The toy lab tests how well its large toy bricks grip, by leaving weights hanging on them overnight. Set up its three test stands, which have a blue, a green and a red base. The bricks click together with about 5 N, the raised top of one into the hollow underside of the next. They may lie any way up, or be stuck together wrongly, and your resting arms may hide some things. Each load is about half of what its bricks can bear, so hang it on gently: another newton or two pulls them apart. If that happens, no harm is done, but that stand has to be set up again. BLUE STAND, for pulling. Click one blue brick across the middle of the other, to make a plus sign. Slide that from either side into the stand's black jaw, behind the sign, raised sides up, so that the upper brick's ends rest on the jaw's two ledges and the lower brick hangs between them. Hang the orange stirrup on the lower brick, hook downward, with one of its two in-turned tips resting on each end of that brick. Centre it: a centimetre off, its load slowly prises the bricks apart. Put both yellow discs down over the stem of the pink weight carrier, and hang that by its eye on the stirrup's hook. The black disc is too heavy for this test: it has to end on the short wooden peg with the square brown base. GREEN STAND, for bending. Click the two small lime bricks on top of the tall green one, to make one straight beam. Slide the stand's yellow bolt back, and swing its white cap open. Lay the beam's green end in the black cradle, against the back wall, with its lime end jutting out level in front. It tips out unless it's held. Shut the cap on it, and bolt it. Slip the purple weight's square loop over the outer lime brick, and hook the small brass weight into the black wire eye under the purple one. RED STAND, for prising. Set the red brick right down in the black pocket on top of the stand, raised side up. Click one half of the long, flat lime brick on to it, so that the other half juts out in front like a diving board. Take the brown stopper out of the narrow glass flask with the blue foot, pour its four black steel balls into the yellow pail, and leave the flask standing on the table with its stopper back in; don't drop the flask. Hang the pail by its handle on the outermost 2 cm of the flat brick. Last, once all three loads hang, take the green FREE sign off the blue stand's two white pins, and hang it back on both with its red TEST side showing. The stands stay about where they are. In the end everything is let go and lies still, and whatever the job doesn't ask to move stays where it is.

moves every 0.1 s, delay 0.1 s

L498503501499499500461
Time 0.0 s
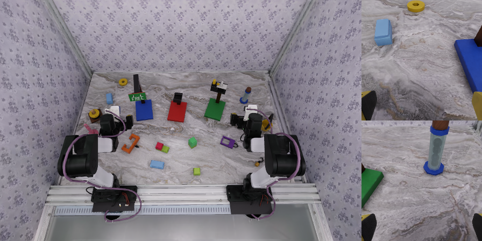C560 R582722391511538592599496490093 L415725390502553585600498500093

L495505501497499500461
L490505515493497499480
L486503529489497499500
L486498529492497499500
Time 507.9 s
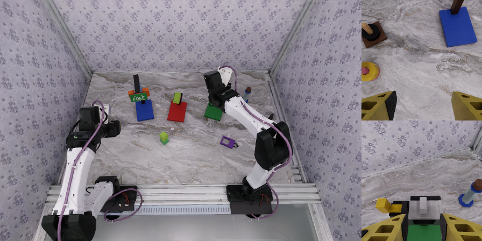C560 R549684412533543584593500463029 L419691357504580560600496499054

hold
R501502499
R501505499499500499500
R504509504
R506511510
R507515513
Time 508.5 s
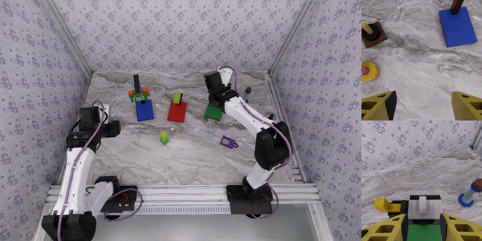C560 R550685413533544584593500463029 L419691357504580560600496499054

R506517514
R503516511
R501514509
R500509506
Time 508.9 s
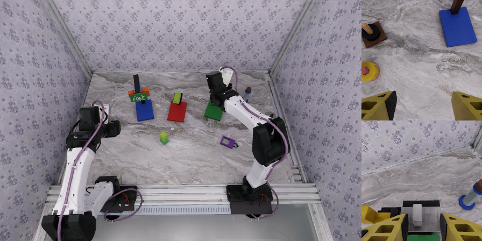C560 R552691416534544583593499463029 L419691357504580560600496499054

R501506504
R502497498
R504490493
R506488492
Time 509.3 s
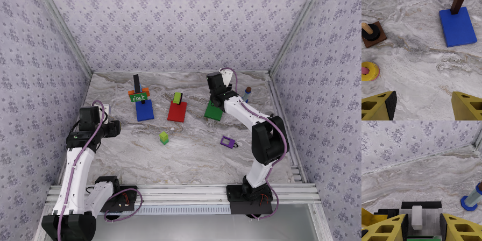C560 R552692417534544583593499463029 L419691357504580560600496499054

R508486491
R512482489
R514479488
R516479487
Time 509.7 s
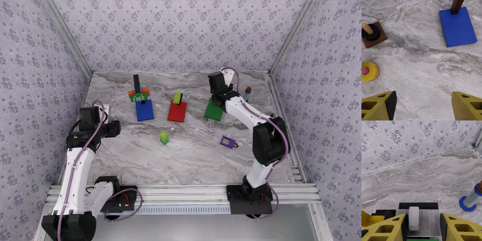C560 R554690416533544584593500464029 L419691357504580560600496499054

R518481486
R518486485
R517490484
R512489488500499499500
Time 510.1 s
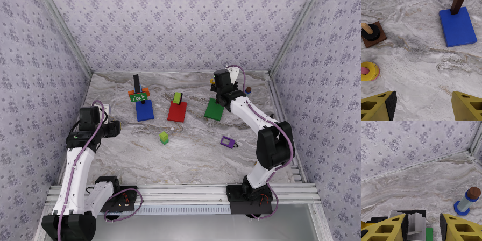C560 R558686415533542584593501463029 L419691357504580560600496499054

R506487493502499500500
R507488493
R511489492
R516491490
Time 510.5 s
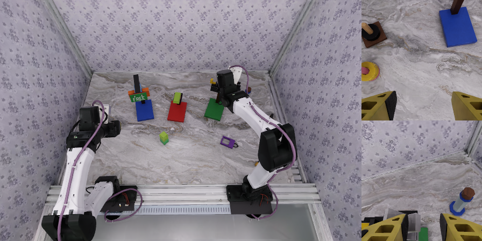C560 R561685414533542584593501463029 L419691357504580560600496499054

R517493489
R513495491
R510497493
R506497495503498501500
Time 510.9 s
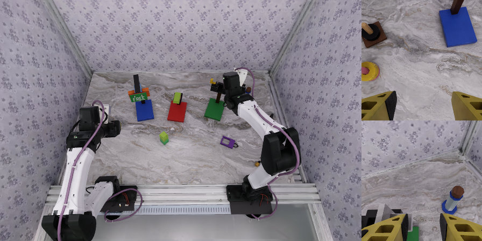C560 R566687412534542584593501462029 L419691357504580560600496499054

R505497495
R497499493500497500500
R491503490497496499500
R489501489496496499500
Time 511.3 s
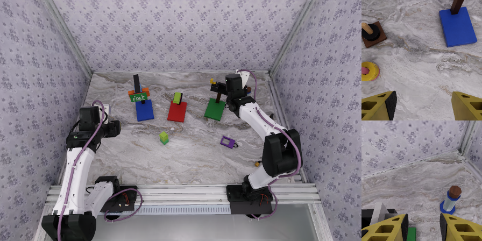C560 R567687411534541585593501462029 L419691357504580560600496499054

R491499487497497499500
R494495482497499497500
R497491478497501496500
R497487473498502497500
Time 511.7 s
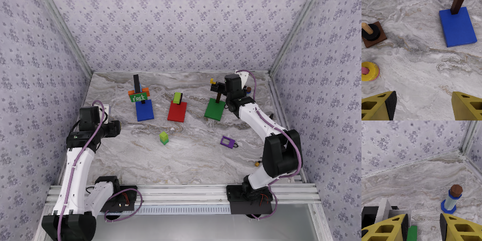C560 R566687410532542585593501464029 L419691357504580560600496499054

R498482469499504499500
R498482468500504500500
R499484469499504500500
R501489472499504499500
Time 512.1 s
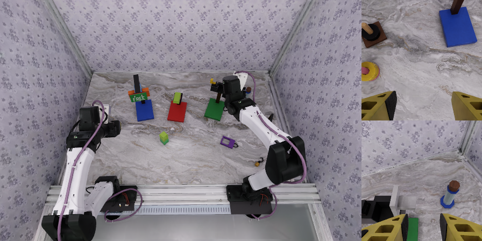C560 R563683405532541585593501464029 L419691357504580560600496499054

R502493475498504499500
R503495480498504499500
R504496484498504499500
R505496487499503499500
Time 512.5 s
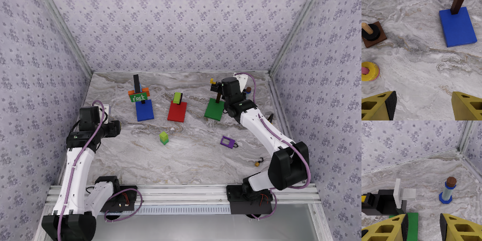C560 R563681400533542584593500463029 L419691357504580560600496499054

R504496491
R503496494
R503497497500501499500
R502499500499500500500
R501499501
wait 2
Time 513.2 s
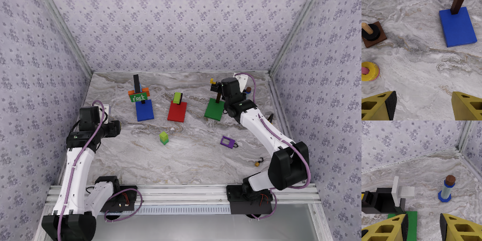C560 R563682400533543584593500463029 L419691357504580560600496499054

R500497500
R501497500
R501497500
R500497500
R500497500
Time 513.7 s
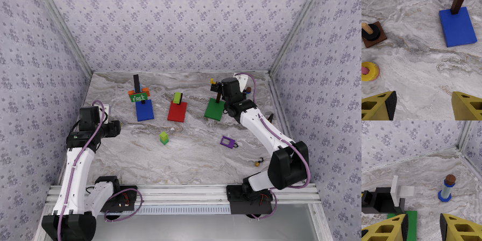C560 R563682400533543584593500463029 L419691357504580560600496499054

R499497500
R499497500
R500497500
R500496500
R499497500
R500497500
R500496500
R500496500
R500496500
R500497500
R500497500
R500496500
R500497500
R500497500
R500497500
R499497500
R500497500
R500497500
R500497500 L499499500500498501500
R500497500 L498500500500497501500
R500497500 L508500492497495498500
R500498499 L520500483494494494500
L524500476492493492500
L520498473492491491500
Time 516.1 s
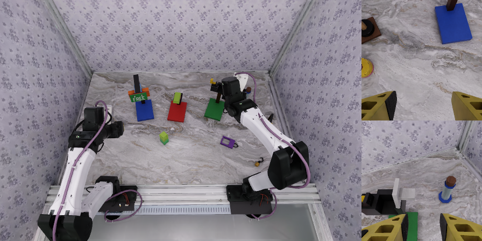C560 R563681401533543584593500463029 L425693354507582556600492499054

L514497475491489493500
L512499477490489494500
L512498482490489495500
L511499485489488495500
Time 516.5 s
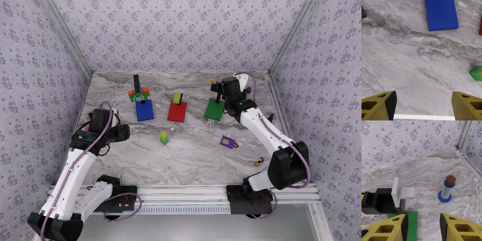C560 R563682400533543584593500463029 L432691348511585551599484505054

L512498489489488496500
L513499492488487497500
L516498496488487498500
L518497498488486498500
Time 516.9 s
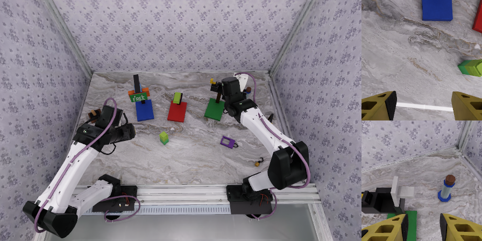C560 R563682400533544584593500463029 L438691346513589544597480513054

L521498501488486499500
L523501503488485500500
L527502504488485501500
L530505506488484502500
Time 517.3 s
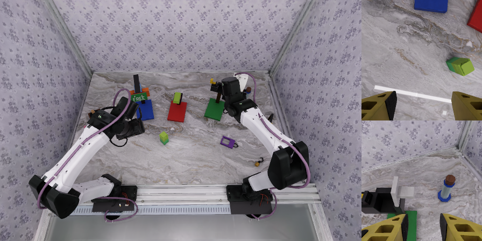C560 R563682400533544584593500463029 L450690349512594533594479525054

L519505502491487502500
L519508501491486503500
L523508500491486504500
L519506500493489504500
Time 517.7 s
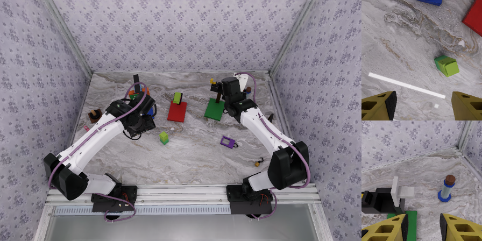C560 R563682400533544584593500463029 L460692351510596526591481537054

L520511499492489506500
L521513497492488506500
L518509497494490506500
L519515495493490508500
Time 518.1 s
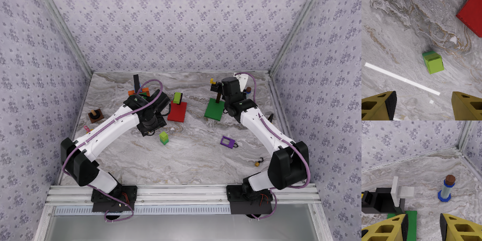C560 R563682400533544584593500463029 L471696353508598521588484545054

L520517493493489509500
L515513494494491508500
L514518492494490509500
L510518492494490509500
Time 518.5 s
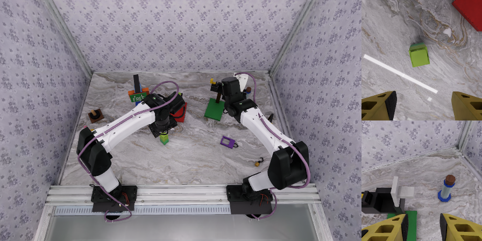C560 R563682400533544584593500463029 L479700353504598517585488551054

L508514492495492509500
L507513496498494506500
L505509499500495504500
L504506501501497503500
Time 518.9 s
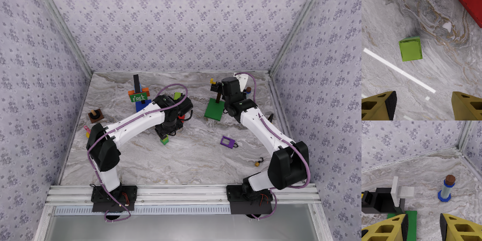C560 R563682400533544584593500463029 L485704352502599514582490557054

L499508502500497504500
L494510502499497505500
L491511501499497506500
L488512500498497507500
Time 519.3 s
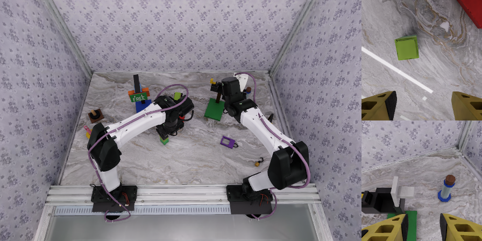C560 R563682400533544584593500463029 L486704353503599516581488558054

L486515499497497507500
L483516499497497508500
L481518499496496509500
L483515499497497508500
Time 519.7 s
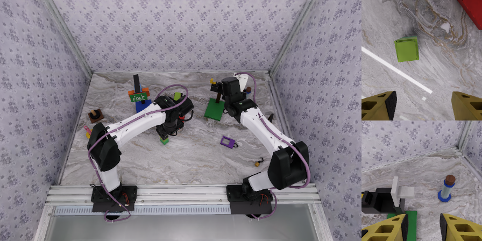C560 R563682400533544584593500463029 L485706353502599515580489559054

L486513499497497508500
L487512498497498507500
L487511498497498507500
L487511498497498507500
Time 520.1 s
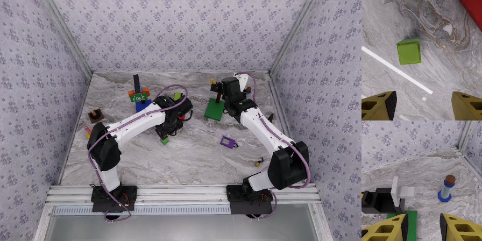C560 R563682400533544584593500463029 L485706353502599515580490560054

L487511497497498507500
L488511497497498507500
L488511497497498507500
L488511497497498507500
L488511497497498507500
L488511497497498507500
L488510497497498507500
L490507497498499506500
L492503497499499504500
L493500497499500503500
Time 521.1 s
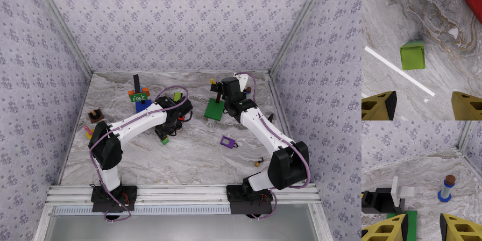C560 R563682400533544584593500463029 L483709354498599514579493561054

L494500497499500503500
L495499497499500503500
L495499497499500503500
L495499497499500503500
L495499497498500503500
L495500496498500503500
L495499496
L495499496
L495499496
L495498496
L495498496
L495498496
L495498496
L495499496
L496498497
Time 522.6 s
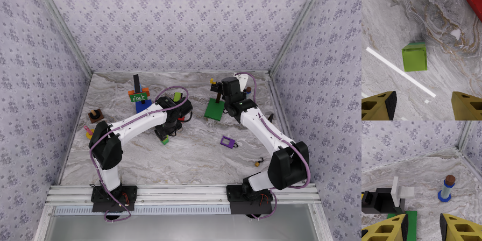C560 R563682400533544584593500463030 L482709353496599513579495561054

L497498498
L498498499
L496505501501498501500
L495510503501497501500
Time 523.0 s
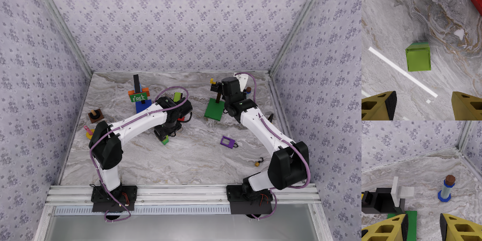C560 R563682400533544584593500463030 L482709353496599512579496561054

L493514503501496501500
L496511505502496500500
L499509506503497499500
L501508507503497498500
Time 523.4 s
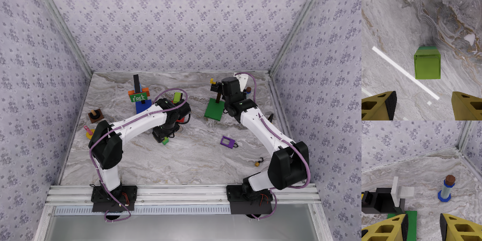C560 R563681400533544584593500463030 L479712353492599511577499564054

L501510507503498498500
L500510507503498498500
L501510506503498499500
L501508506503498499500
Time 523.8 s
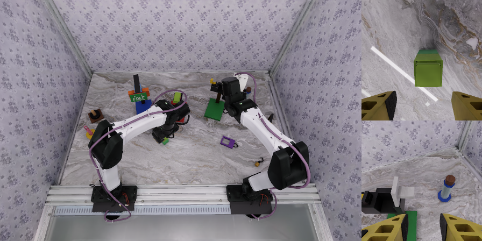C560 R563681400533544584593500463030 L478715353492599511576499565054

L502505506503498498500
L502504505503499498500
L502503504
L503501504
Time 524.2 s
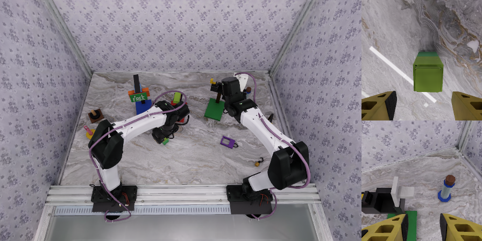C560 R563681400533544584593500463030 L478717354492599512575498566054

L503500504
L503500504
L503500504
L503500504
L502500503
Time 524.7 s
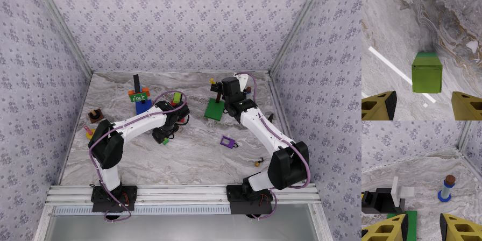C560 R563681400533544584593500463030 L479717354493599513575497566054

hold
hold
hold
L499505501
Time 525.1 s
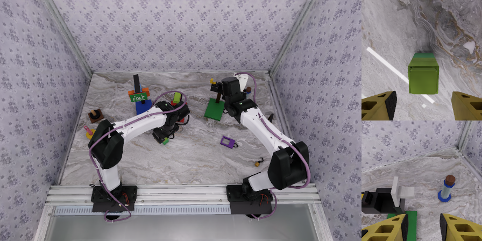C560 R563681400533544584593500463030 L479717355493599514575496566054

L498512502
L497517503501499500500
L498519505
L500518506
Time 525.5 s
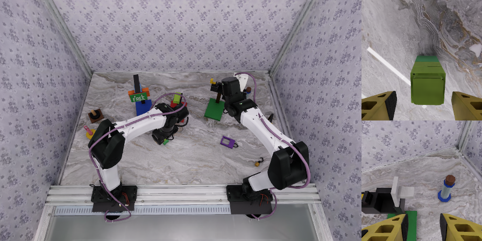C560 R563681400533544584593500463030 L478721354492599514574496567054

L501517506501499500500
L501515505
L501512504
L500510503
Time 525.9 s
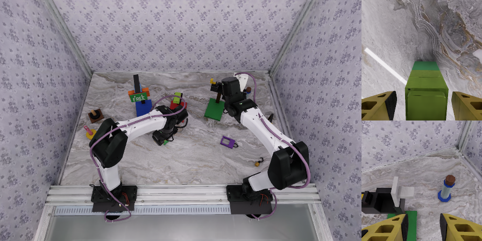C560 R563681400533544584593500463030 L477725355492599515574496567054

L499510503
L499512502500499500500
L498513502
L499512502
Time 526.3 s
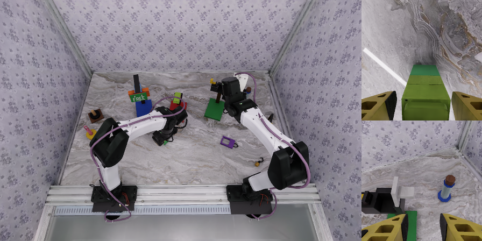C560 R563681400533544584593500463030 L477728356493599515573495568054

L500508502
L501505502
L501504501500500501466
L500504500500500501466
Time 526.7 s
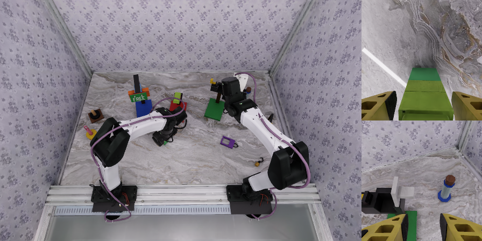C560 R563681400533544584593500463030 L477729357493599516573494568037

L500504500500500501484
L500504500499500501490
L500504500499500501490
L500504500499500501490
L500504500
L500504500
L500503500
L500503500
L500503500
L500503500
L500503500
L500503500
L500503500
L500503500
R501507498498500499500 L505493498501502499490
R502514496496500499500 L509482496502503498490
R515515488493500498500 L509476496502503498490
R527515480490500498500 L507470497501503499490
